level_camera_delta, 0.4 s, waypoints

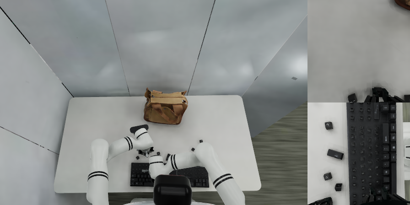R -15 1196 136, -5 100 1, -1 0 -100, 19. L -56 1227 262, 0 100 0, 98 0 20, 14. Camera 1246, -1 90 43, 100 1 0

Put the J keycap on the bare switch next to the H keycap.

R603497570500495499507 L508478480500476500486
